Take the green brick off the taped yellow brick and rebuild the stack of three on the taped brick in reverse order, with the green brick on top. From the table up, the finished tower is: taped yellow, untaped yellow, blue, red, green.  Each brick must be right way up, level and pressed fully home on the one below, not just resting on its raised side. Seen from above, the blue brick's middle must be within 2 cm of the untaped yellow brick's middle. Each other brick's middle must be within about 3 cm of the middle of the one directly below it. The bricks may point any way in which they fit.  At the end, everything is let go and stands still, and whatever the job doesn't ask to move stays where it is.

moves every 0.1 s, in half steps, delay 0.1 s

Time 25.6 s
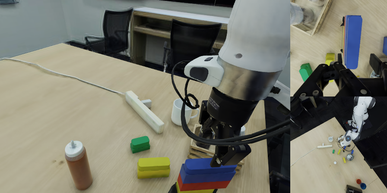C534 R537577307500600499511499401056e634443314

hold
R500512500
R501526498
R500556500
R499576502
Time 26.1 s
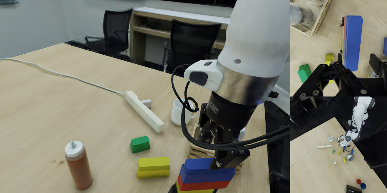C534 R538580306500600499511499401056e632444315

R499578502
R497566501
R497538501
R497524501
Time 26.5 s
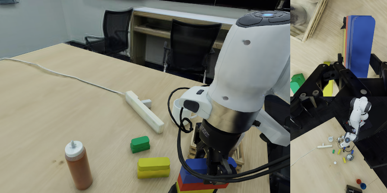C534 R538596307500600499511499401056e622448319

R497510501502500501460
R497506501502500501460
R498502499502500501460
R499502502500500500460
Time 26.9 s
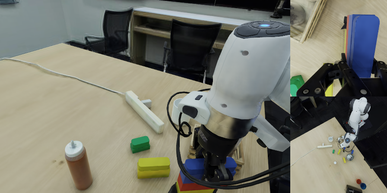C534 R538597307500600500511500401032e621449319

R500502500500500500468
R500502500500500500469
R500502500500500500469
R500504500500500500469
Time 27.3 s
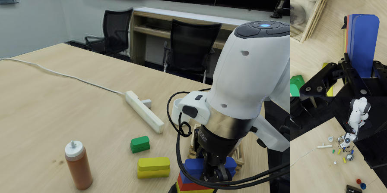C534 R538597307500600500511500401032e621449320

R500508500
R499504497482500499490
R501500494463500496490
R500498491453500495490
R501498485454498493490
R501500482472498497490
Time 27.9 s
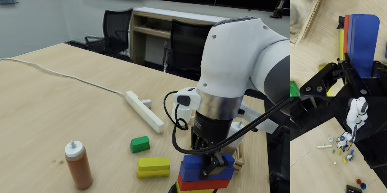C534 R537596307503596473511473404032e621450326

R501500480489500499490
R502500483519500503490
R502500488537500504490
R501498494547500505490
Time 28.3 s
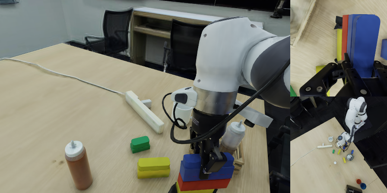C534 R538596307502597477511476403032e621451327

R499496502547500505490
R500494509547500505490
R499494511546500507490
R499494511546502507490
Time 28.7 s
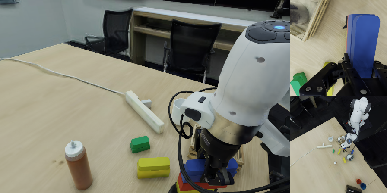C534 R538596306498599513512514402032e621449315

R498496517547502505490
R497498519530500503490
R497498519512500499490
R498498517479500498490
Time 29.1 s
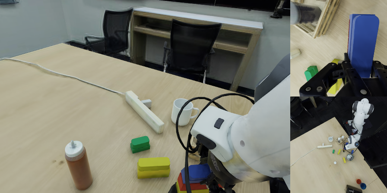C534 R537596306496594533511534406032e620449311

R501498512462500495490
R501496507450500496490
R501492498453500495490
R503492495452500492490
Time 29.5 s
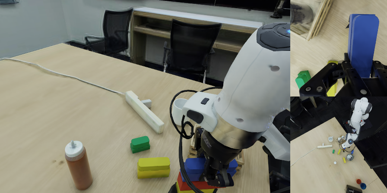C534 R537596307499600503511503401032e621449318

R502492492451498494490
R500496491451498494490
R501496489451498494490
R501496485471500496490
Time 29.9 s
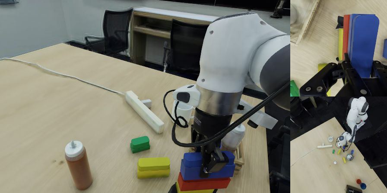C534 R537595308503595470511470405032e621450325

R501498485489500499490
R502498483521498502490
R501496489540500506490
R501496494551500507490
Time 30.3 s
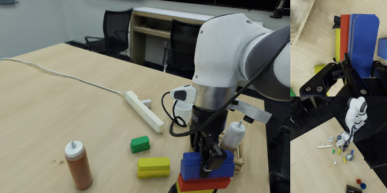C534 R537594307502598478511478403032e621450325

R501496498549500506490
R502498505548502503490
R501498507549502506490
R501496507549500506490
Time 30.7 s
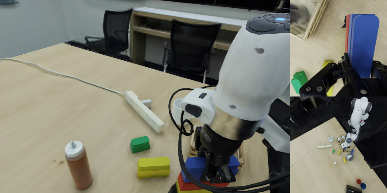C534 R537594306499600508512509401032e622448316

R501496507549500506490
R499496506529502502490
R499498506509502500490
R500498509479500498490
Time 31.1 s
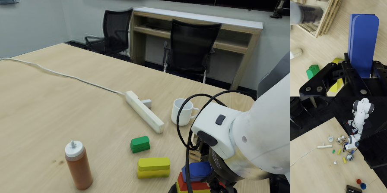C534 R537594307496594533511534406032e621449311

R502498505462500495490
R502494505451500494490
R502494501451498494490
R503494495451498494490
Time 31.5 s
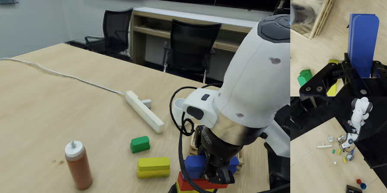C534 R537594308499600508511508401032e623448316

R502494496451500494490
R502496496451500494490
R501496494451498494490
R501496494471498498490
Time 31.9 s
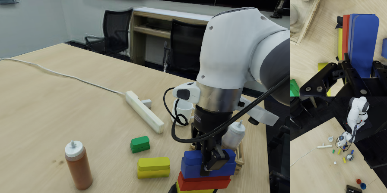C534 R537593308503595469510469406032e622449324

R501496494491500500490
R502490492
R502486501
R503484504520500501490
